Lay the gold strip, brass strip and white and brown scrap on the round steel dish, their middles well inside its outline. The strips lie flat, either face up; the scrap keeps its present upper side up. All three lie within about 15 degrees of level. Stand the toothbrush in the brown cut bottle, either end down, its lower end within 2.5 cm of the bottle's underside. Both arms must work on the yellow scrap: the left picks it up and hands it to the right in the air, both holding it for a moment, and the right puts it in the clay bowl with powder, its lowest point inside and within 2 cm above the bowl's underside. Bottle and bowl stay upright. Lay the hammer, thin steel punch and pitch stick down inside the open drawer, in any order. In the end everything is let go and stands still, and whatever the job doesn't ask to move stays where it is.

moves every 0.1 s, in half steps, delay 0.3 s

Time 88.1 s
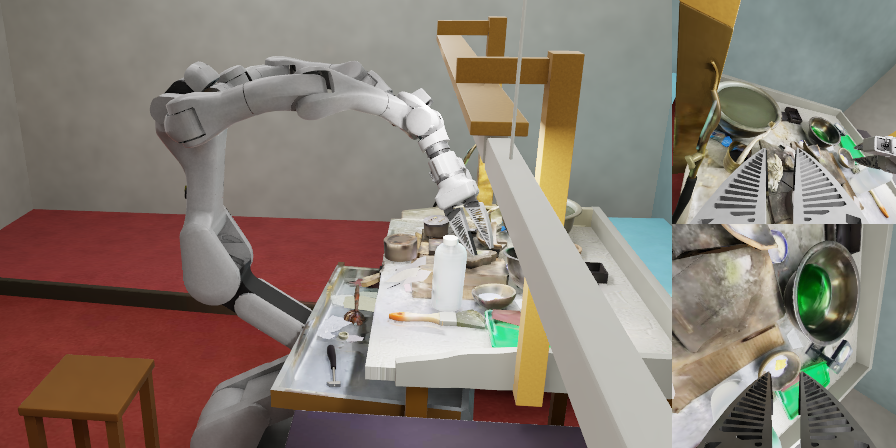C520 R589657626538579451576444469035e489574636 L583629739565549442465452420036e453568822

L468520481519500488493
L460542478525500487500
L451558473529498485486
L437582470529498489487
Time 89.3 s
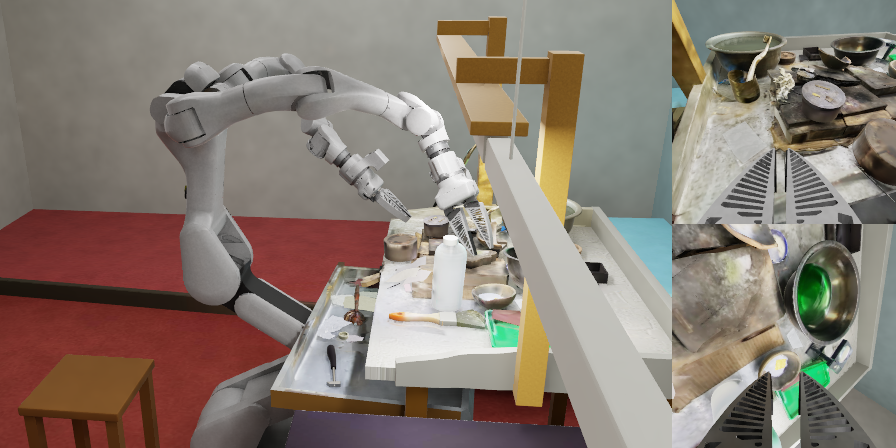C520 R589657626538579451576444469035e489574636 L553675729573563473466499406012e466569815

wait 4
L508516499500498500500
L518528496
L518536496500496502500
L514534497
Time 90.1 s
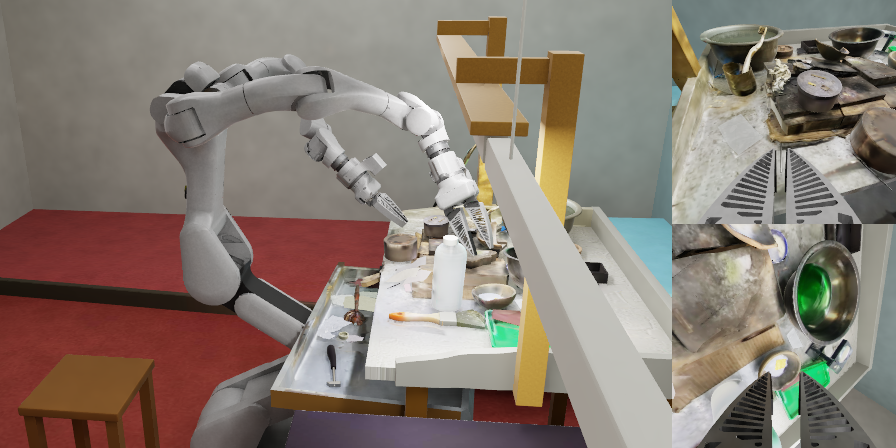C520 R589657626538579451576444469035e489574636 L552677729572564474466500406012e469570814

L506526497
L502516500
L500508500
L500506500
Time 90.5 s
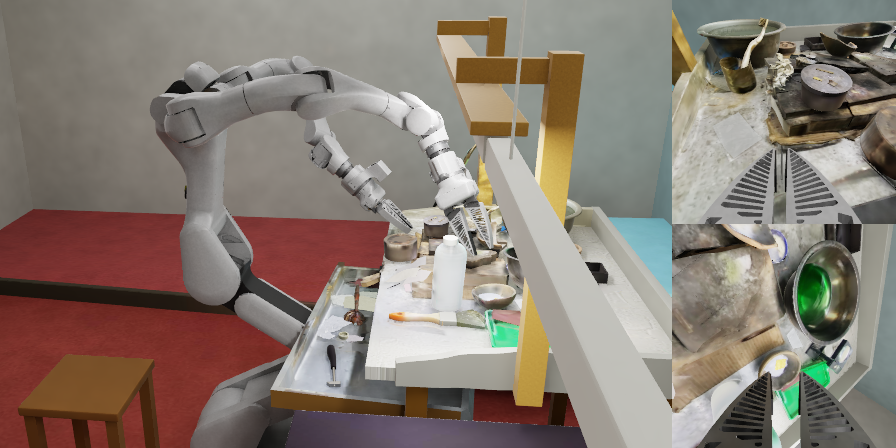C520 R589657626538579451576444469035e489574636 L556682728573564475467500405012e475571810

hold
hold
hold
hold
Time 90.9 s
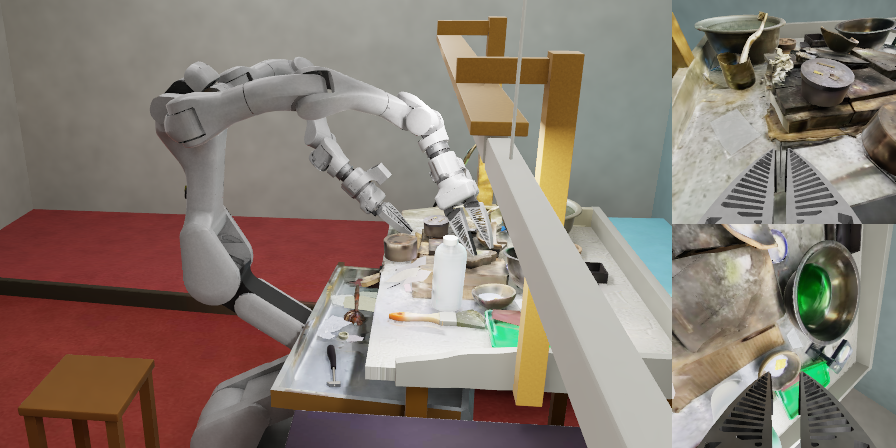C520 R589657626538579451576444469035e489574636 L556684727573564475468500405012e476572809

hold
hold
L502500502500498500488
L502500502500498500488
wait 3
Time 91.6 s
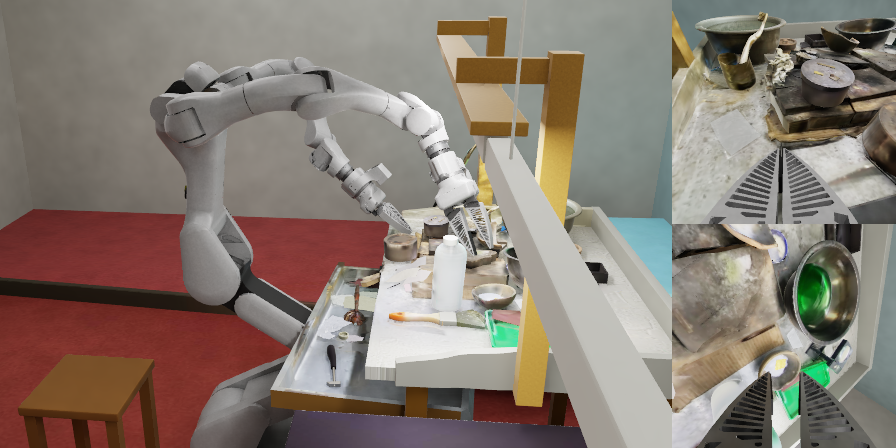C520 R589657626538579451576444469035e489574636 L556684727573564475468500405001e476572809

hold
L496496502
L492492503
L488490503
L484490504
L488468503
L492444501
